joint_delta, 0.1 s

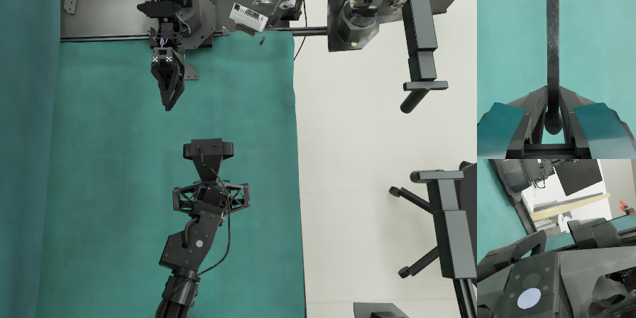R joints 3 -16 74 5 -60 -91, -2 -130 212, 0 100 5, 1 -5 100, 27. L joints -18 -1 12 8 61 -22, -103 71 199, 1 -32 -95, -100 -2 0, 7. Camera -158 181 984, 0 -22 -98, -100 3 -1

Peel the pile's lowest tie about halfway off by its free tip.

R470424518467592510501 L451539562523421435493
